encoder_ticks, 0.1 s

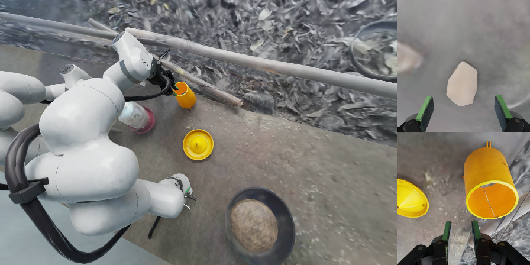R joints 11 5 14 -121 -19 115 -68, 492 -46 232, -2 -31 -95, 96 25 -11, 34. L joints -7 5 41 -150 11 153 77, 338 474 86, -9 11 -99, -76 -65 0, 90. Camera 229 -436 929, 13 25 -96, 37 -91 -19
2174,2106,2213,676,1833,3353,1271,34,1973,2106,2520,340,2171,3788,2923,90

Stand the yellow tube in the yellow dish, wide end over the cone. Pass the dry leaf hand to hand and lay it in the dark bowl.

2173,2139,2210,653,1819,3407,1293,34,1993,2194,2488,347,2062,3852,3002,90
